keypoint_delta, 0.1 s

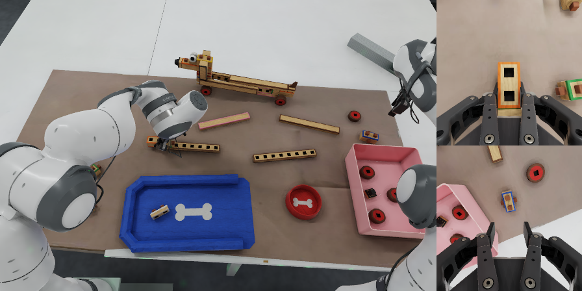R 645 773 620, 0 100 0, 52 0 85, 49. L -220 942 574, -51 85 9, 8 -6 100, 32. Camera 975, 2 86 51, 100 -2 0

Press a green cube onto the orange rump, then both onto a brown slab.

R500500500497500496502500504 L498522500494503450500496514
